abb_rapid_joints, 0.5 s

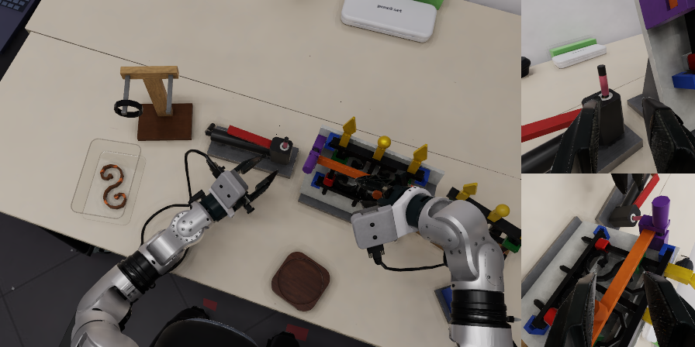R joints -90 -66 69 26 25 -34 64, 357 -106 199, 29 64 -71, 57 48 67, 36. L joints -24 29 -25 3 -24 -2 -4, 387 60 100, 85 -52 2, -52 -84 -15, 31. Camera 75 -34 922, 34 12 -93, 32 -95 0
T_ROB_R: MoveAbsJ [-90.3,-66.4,68.6,25.5,24.6,-33.9,63.6], vmax, fine, tool0;
T_ROB_R: g_MoveTo 35.7;
T_ROB_L: MoveAbsJ [-24.2,28.9,-25.4,2.8,-23.7,-2.3,-4.0], vmax, fine, tool0;
T_ROB_L: g_MoveTo 31.2;

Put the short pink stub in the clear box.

T_ROB_R: MoveAbsJ [-68.2,-96.4,70.4,21.2,57.7,-28.4,68.7], vmax, fine, tool0;
T_ROB_R: g_MoveTo 30.4;
T_ROB_L: MoveAbsJ [-28.4,24.6,-22.9,8.2,-29.8,2.1,-2.8], vmax, fine, tool0;
T_ROB_L: g_MoveTo 30.5;
